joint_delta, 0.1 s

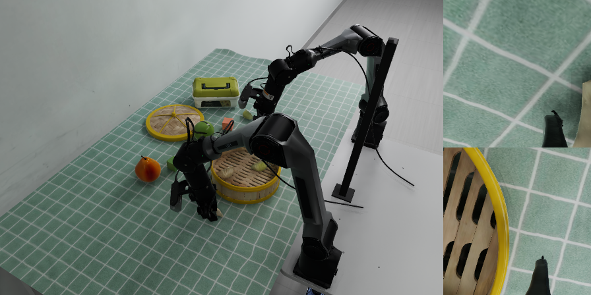R joints 43 106 -80 -11 58 33, 318 -54 101, 24 1 -97, 24 -97 5, 50. L joints 2 111 -68 -10 65 -23, 304 278 19, -23 -15 -96, 51 -86 1, 44. Camera -41 859 840, 36 -67 -65, -88 -48 1

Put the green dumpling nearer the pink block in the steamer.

R443500513445492666505 L496506495499499497489
